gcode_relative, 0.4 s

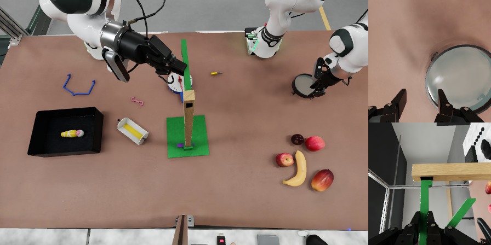R 534 11 557, 49 87 0, 0 -1 -100, 14. L 343 705 95, 0 0 -100, -92 38 0, 51. Camera 819 26 939, -33 -2 -94, 0 100 -2

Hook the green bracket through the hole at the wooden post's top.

T1 G91 G1 X6.5 Y0.4 Z0.0 A0.0 B0.0 C0.0 S0.2
T2 G91 G1 X0.0 Y0.0 Z0.0 A0.0 B0.0 C0.0 S50.5
